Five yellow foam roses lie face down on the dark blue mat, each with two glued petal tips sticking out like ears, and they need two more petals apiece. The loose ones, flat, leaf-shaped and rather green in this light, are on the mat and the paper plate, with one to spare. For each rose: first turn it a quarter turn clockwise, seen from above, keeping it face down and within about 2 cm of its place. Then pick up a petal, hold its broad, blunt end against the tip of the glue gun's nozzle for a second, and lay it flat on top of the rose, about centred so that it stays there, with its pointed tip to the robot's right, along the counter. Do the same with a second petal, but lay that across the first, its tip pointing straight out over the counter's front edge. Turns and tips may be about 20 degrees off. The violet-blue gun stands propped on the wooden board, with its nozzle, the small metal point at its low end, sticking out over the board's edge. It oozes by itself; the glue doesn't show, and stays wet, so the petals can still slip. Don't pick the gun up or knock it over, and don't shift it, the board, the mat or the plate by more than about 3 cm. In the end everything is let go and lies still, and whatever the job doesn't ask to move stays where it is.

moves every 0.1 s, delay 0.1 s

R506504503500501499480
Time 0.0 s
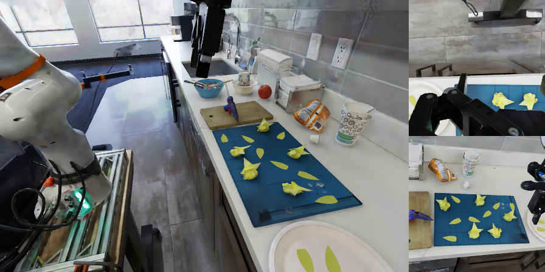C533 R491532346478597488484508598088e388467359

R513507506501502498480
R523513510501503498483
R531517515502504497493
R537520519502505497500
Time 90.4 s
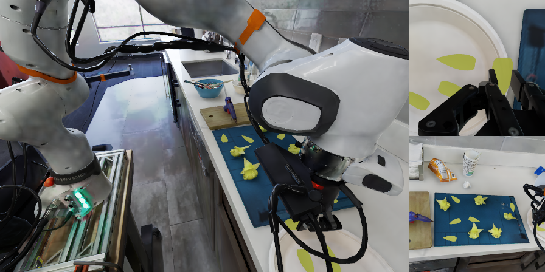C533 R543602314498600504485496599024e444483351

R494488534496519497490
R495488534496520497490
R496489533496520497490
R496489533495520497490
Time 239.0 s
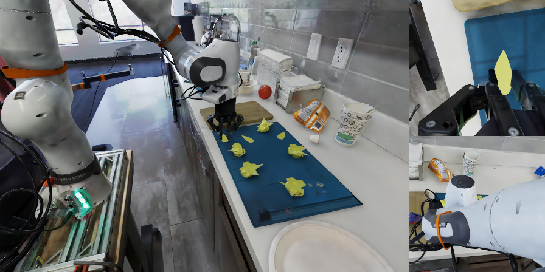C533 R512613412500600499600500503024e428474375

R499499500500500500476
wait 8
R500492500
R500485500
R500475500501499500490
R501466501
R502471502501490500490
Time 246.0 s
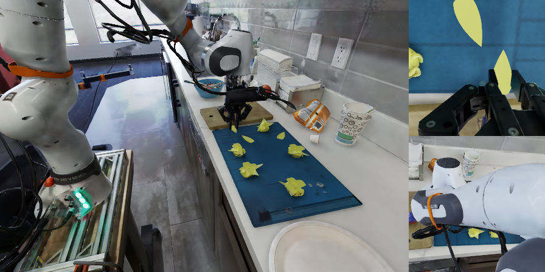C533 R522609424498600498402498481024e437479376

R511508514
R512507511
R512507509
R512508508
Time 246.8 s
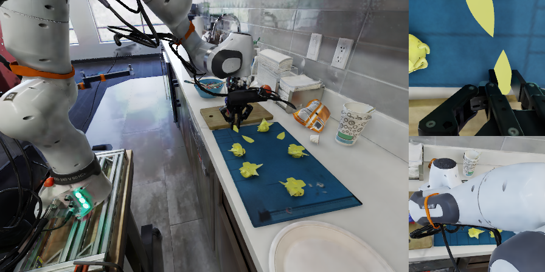C533 R525612427500600500402500481024e440481377

R500498499
R499498498
R499498497
R499498497
R499498498
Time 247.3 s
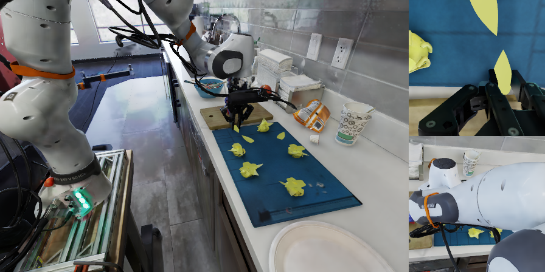C533 R526612428500600500402500481024e440481378

R498498498
R498498499
R498498499
R498498499
R498498498
R498499498
R497500498
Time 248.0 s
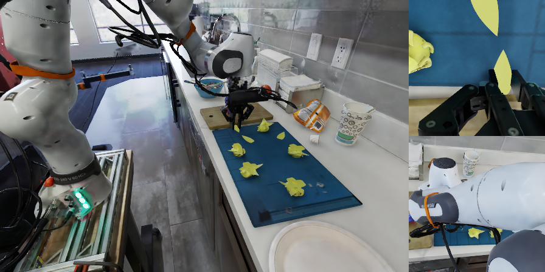C533 R526611428500600500402500481024e440481378

R497501499
R498501499
hold
hold
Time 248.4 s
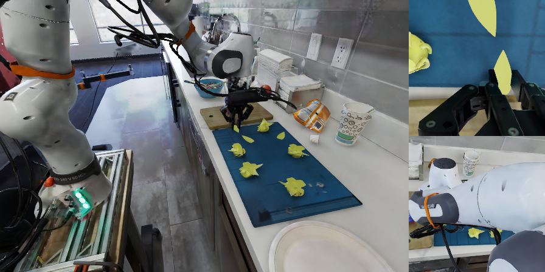C533 R525612427500600500402500481024e440481378

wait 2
R501497500
R502495500
R503493501501500499490
R503493501
R503493501
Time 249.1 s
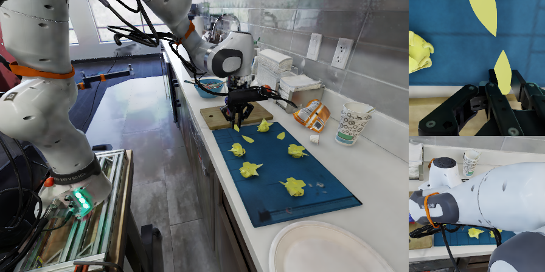C533 R526610427501600500402501481024e439480377

R502494500501500499490
R501496500
R501498500
hold
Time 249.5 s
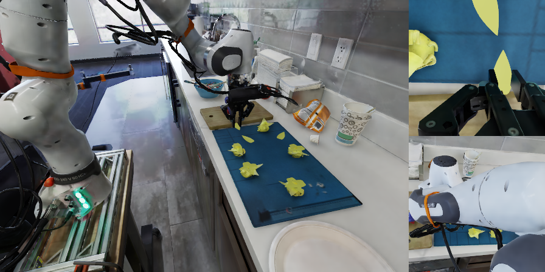C533 R526609428502600500402502481024e438480377

hold
hold
hold
hold
hold
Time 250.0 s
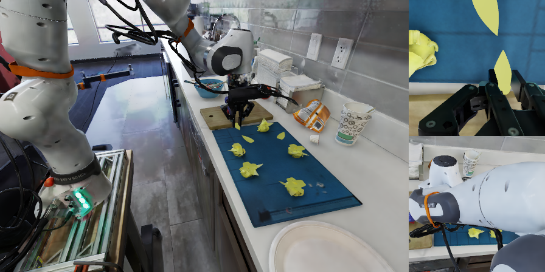C533 R526609427502600500402502481024e438480377

hold
hold
hold
hold
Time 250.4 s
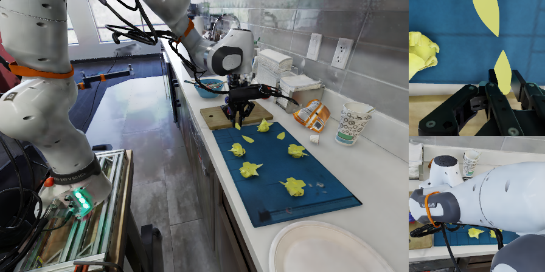C533 R527609427502600500402502482024e438480377

hold
hold
R499500502
R501502502
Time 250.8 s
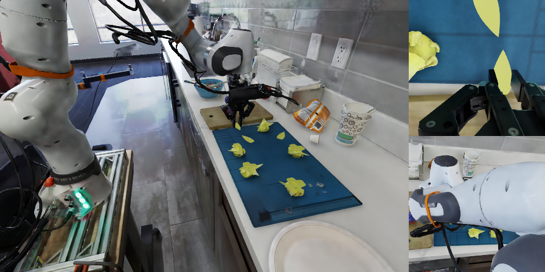C533 R527609427502600501402502481024e438480377

R504504502500500501490
R504506498
R503508495
R505507491
R506505488
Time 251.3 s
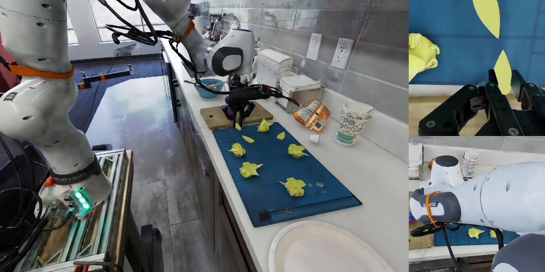C533 R527609426502600501402502481024e438480377

R506495488
R505486490500500502490
R503477491500505502490
R500469491499509502490
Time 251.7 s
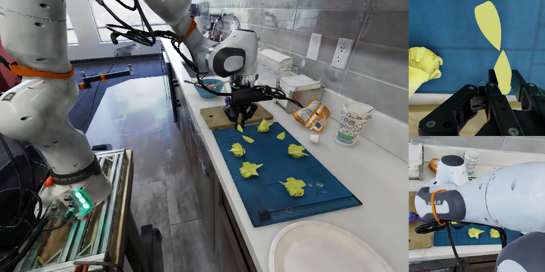C533 R529608423502600501402502482024e438479375

R497472486499516502490
R495477481498522502490
R494485476498527502490
R491492473498529503490
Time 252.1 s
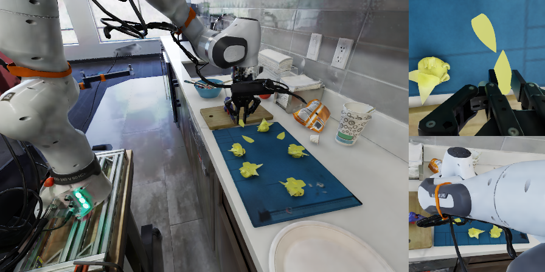C533 R529600419502600502400502496024e434477374

R490496472498529503490
R489497472498529503490
R489497472499530502490
R489497473499530502490
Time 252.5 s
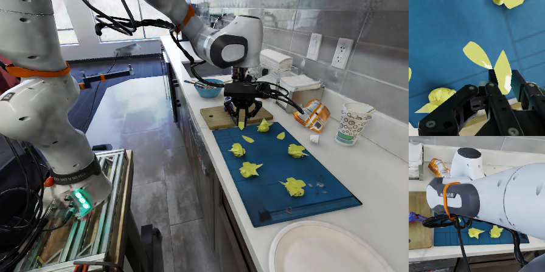C533 R528599412501600501403501523024e431475372

R490497473499530501490
R491497474499529501490
R492498474499529501490
R493498474499530500490
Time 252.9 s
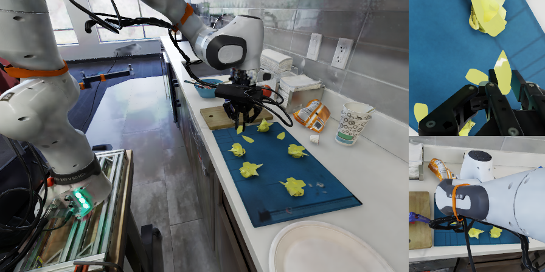C533 R526599403500600501413500550024e428473370

R493499475499530500490
R493499475499530500490
R494500477499529500490
R494501478499529500490
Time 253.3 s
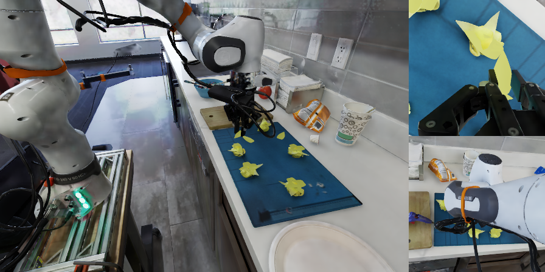C533 R524599396500600501431499572024e426472369

R495503480500530500490
R495504481500530500490
R496506484499530500490
R497507488499528500490
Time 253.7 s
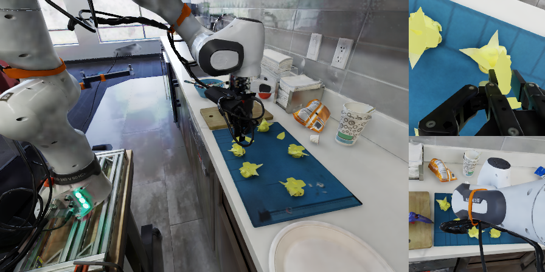C533 R523600389500600501454499589024e424472368

R498506493499521500490
R499506496499517500490
R500507498499515500490
R500509499499514500490
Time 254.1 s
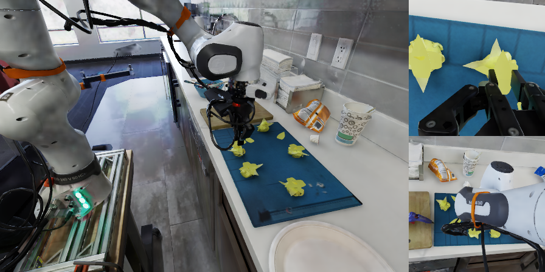C533 R522601387500600501473499596024e424472367

R501511500499510500490
R501512500499507500490
R502511500499505501490
R503509500499503501490
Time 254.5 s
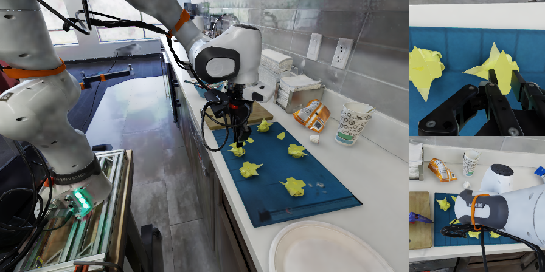C533 R521603387501600501481499598024e424472367

R503507500
R504506501
R504505501
R504505501
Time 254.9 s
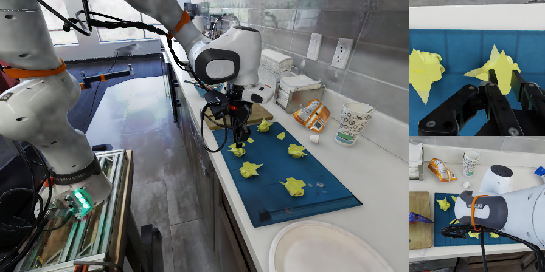C533 R521604387501600501481499598024e425472367

R504505501
R504503501
R504501501
R504500500
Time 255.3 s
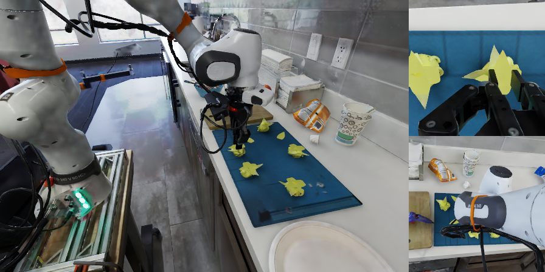C533 R521605387500600501483499599024e426472368

R502499499
hold
R499499498
R499499499
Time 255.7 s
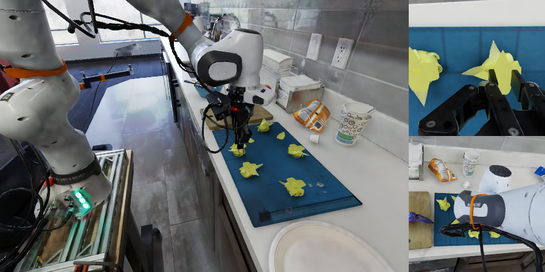C533 R522605387500600501483499599024e427473368

R499499499
R498499499
R498499499
R498499499
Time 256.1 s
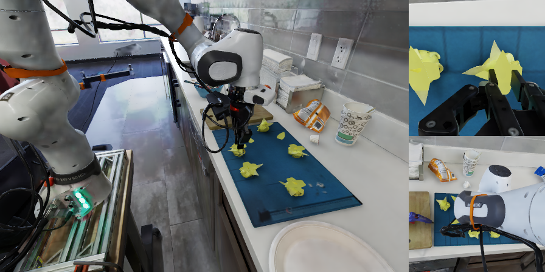C533 R523605387500600500483500599024e427473368

hold
hold
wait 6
R500499500500500500540
R500499500500500500540
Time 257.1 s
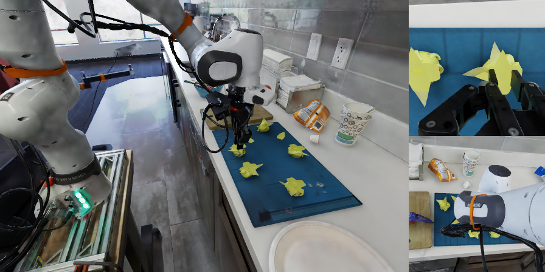C533 R522605387500600500483500599024e427473368

R500499500500500500540
R500499500500500500535
R500499500500500500526
R500500500500500500517
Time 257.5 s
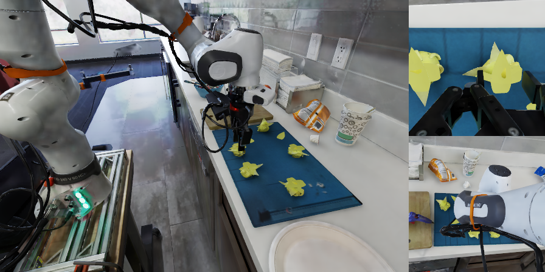C533 R522605387500600500483500599056e427473368

R500500500500500500508
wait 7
R500493500
R500486500500499500500
R505480506500496500500
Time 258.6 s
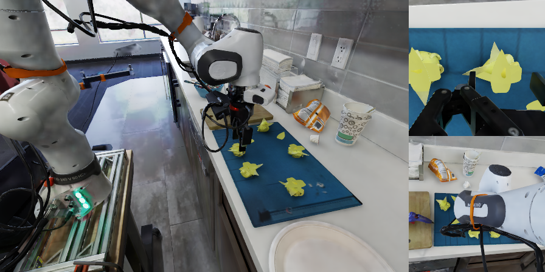C533 R522604387500600500483500599069e426472368

R510477513500494499500
R517482522500491499500
R521488530501489500500
R524496533501489500500
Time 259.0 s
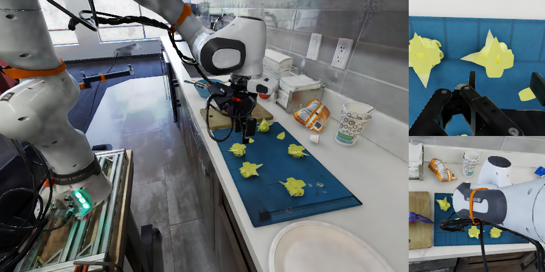C533 R525598390501600499479501598069e425472368

R527503534501489501500
R530508534500488501500
R531510535500488501500
R532511535500488501500
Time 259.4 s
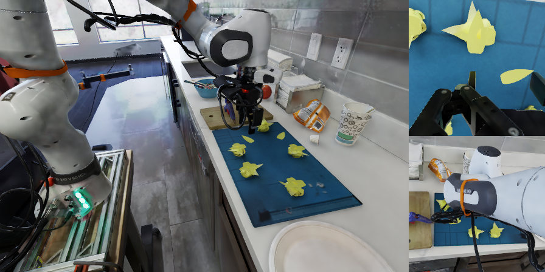C533 R531595399501600499471501596069e429474370

R532510536501488502500
R532509535501488502500
R533509535501488501500
R533509535501488501500
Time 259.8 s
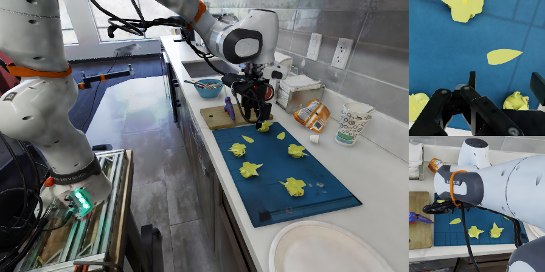C533 R538596408501600499462501592069e436478373

R531510535501489501500
R524509527501491501500
R522510525501491501500
R520509522501491501500
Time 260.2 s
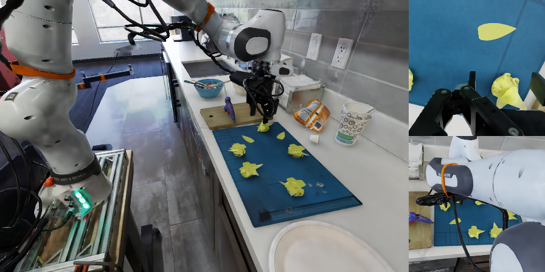C533 R545596416501600500454501589069e443482376

R519508521501492501500
R514508517501493501500
R512509516501493501500
R511509514501493501500
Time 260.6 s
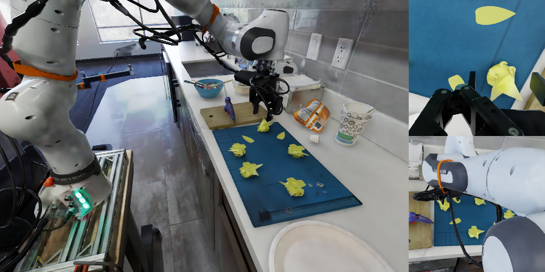C533 R549597420501600500450501587069e446485378

R511508514501493501500
R511508514501493501500
R509508513501494501500
R508511512501493501500
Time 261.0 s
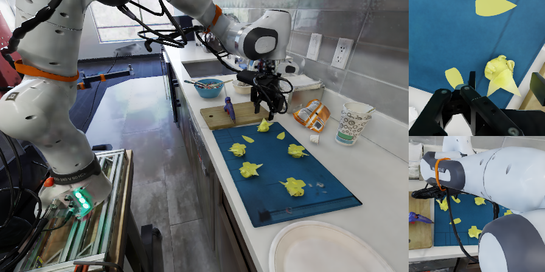C533 R551597422501600500447501585069e448487379

R507513511501491501500
R506513510501492501500
R505511508501493501500
R504509507501495500500
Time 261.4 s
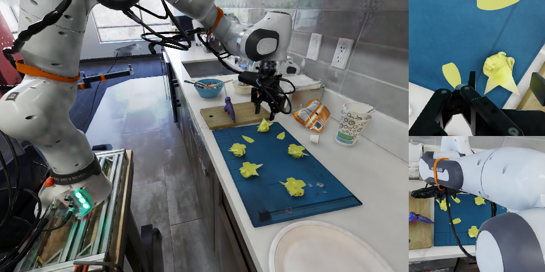C533 R552599423500600499443501582069e450489379

R503507507501496500500
R503507507501497500500
R503506507501497500500
R503506506
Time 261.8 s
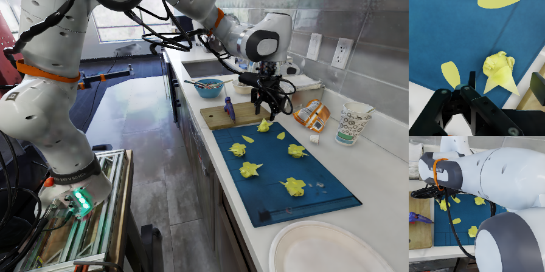C533 R553599424500600499441501581069e450489380

R503505504
R502503502
R502501501
hold
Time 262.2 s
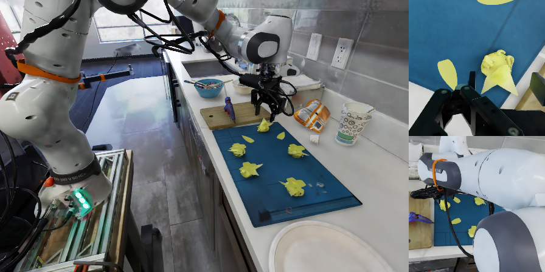C533 R553601425500600500440500580069e451491380

hold
hold
hold
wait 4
R498506500
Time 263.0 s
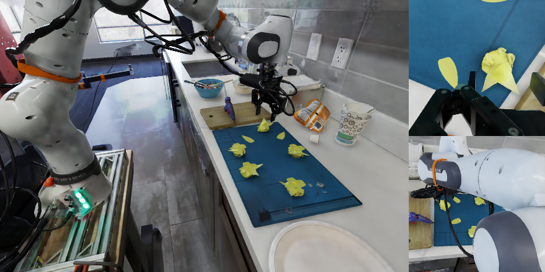C533 R554601425500600500440500580069e452491380

R498513500
R498519500
R498522499
R498521499
R499518499
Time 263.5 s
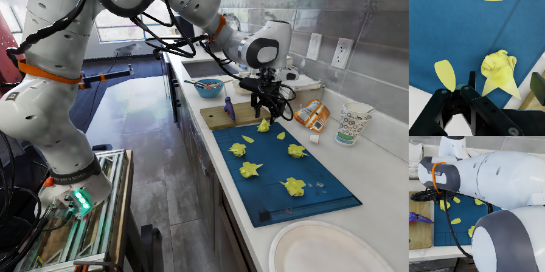C533 R554605426500600500440500580069e453492380

R499514498
R499512498
R499510497
R499510497
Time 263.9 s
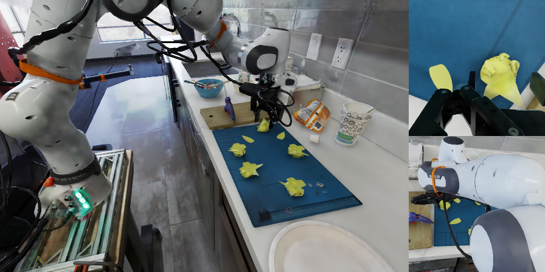C533 R554609426500600501439499580069e454494381

R499510497
R499508497
R499506496
R499504496
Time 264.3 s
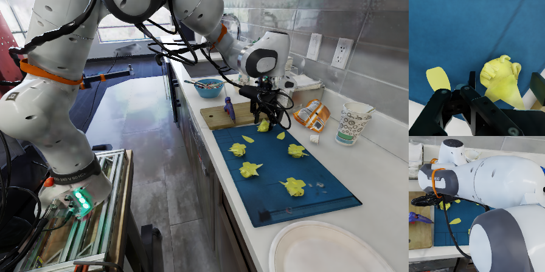C533 R553612426500600501439499580069e455495381

R499502496
R499502496
R499502496
R499501496
R499501497
hold
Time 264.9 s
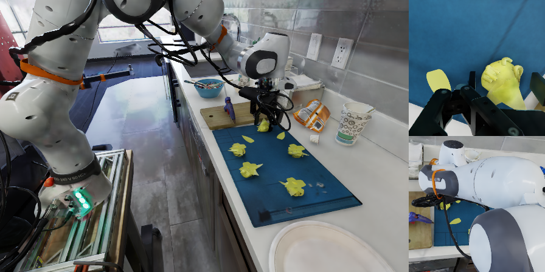C533 R553613425500600501440499580069e455495381

hold
hold
hold
hold
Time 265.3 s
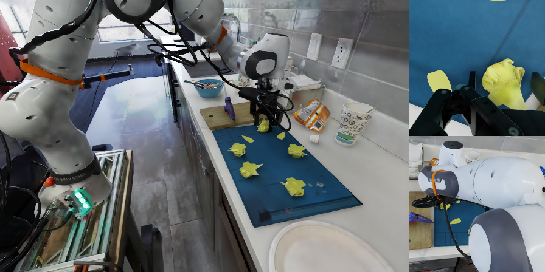C533 R553613425500600500439500579069e455495381

R500498500
R500498499
R500498499
R500498500
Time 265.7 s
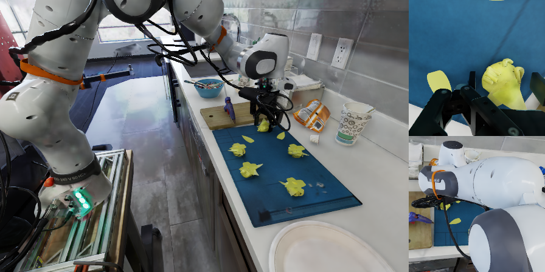C533 R553613425500600500440500580069e455495381

hold
hold
hold
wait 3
R499500500500500501460
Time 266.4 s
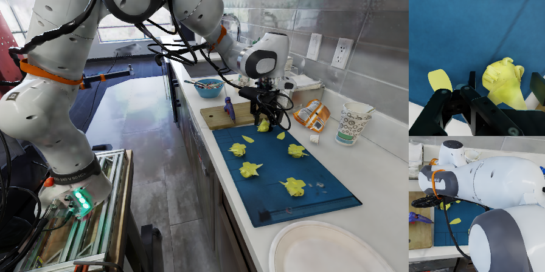C533 R554612425501600500440500580069e455495381

R499500499500500501460
R499500499500500501460
R499500500500500501460
R499500500500500501460
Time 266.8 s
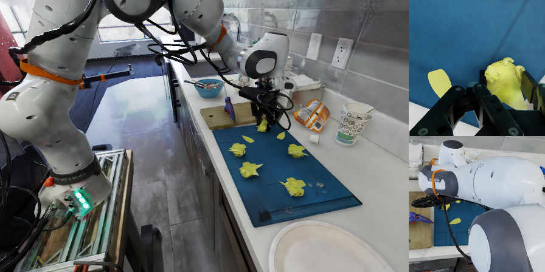C533 R554612425501600500440500580043e455495381

R499500499500500501461
R499500500500500501461
R499500500500500501461
hold
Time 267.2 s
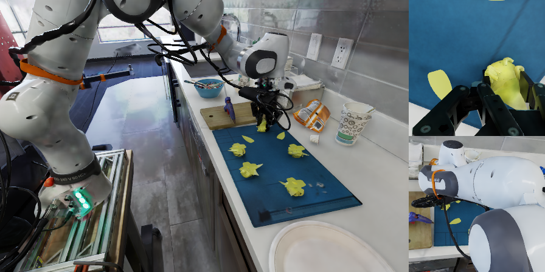C533 R553612425500600500440500580039e455495381

hold
hold
hold
hold
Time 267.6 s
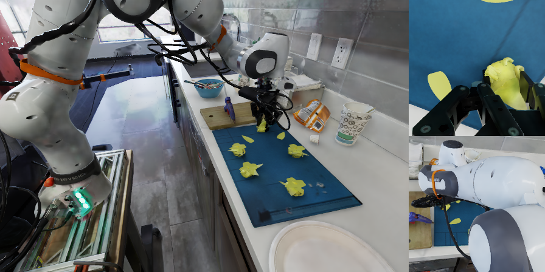C533 R553612425500600500440500580039e455495381

hold
R501498501
R501497501
R501497501501512500490
R501498501501525499490
R500498501501545500490
R500498502501560500490
R499498503500570499490
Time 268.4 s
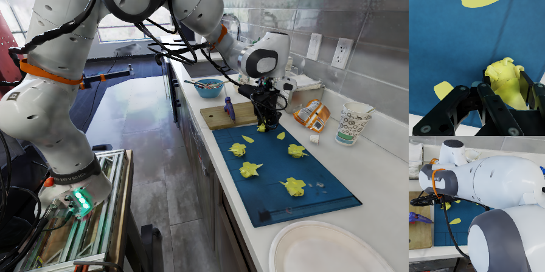C533 R553612424500600500465500594039e455494382

R499499504500574499490
R499499504500574499490
R499499504501573499490
R499499502501562499490
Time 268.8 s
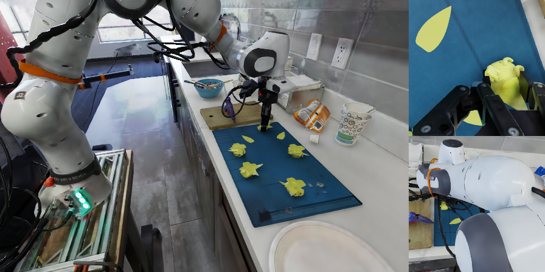C533 R553612425500600499538501593039e453494386

R499500502501551499490
R498502503501532500490
R497504505501518500490
R497505505501509500490
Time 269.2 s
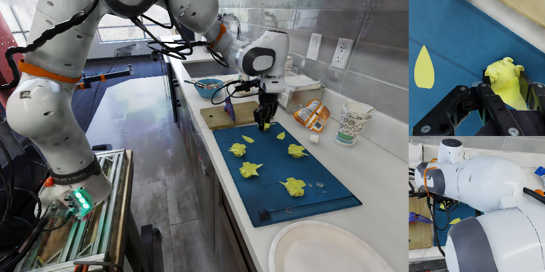C533 R553611425500600499576501565039e451494389

R497505504501505500490
R497505503501503500490
R498505502
R498505502
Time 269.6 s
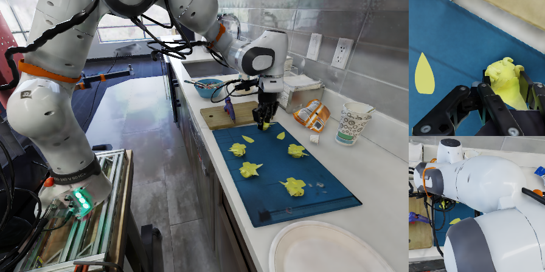C533 R553611426501600498579501561039e451494389

R498505502
R498505502
R499504502
R501503501
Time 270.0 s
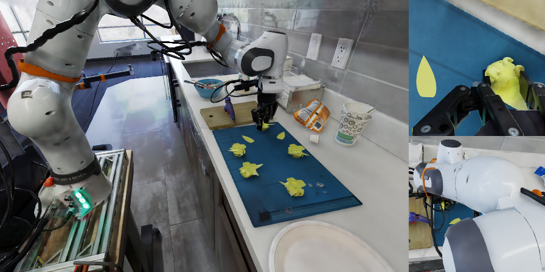C533 R552612426500600499580501560038e451494390

R502501501
R503501500
R502500500
hold
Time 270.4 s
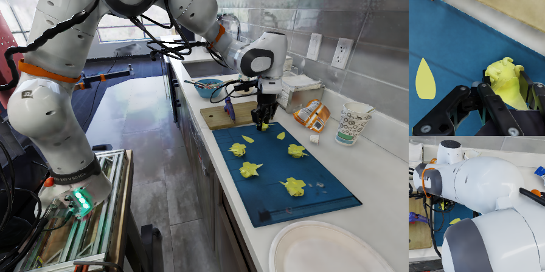C533 R552612426500600499580500560038e451494390

hold
hold
hold
R500500500500500501522
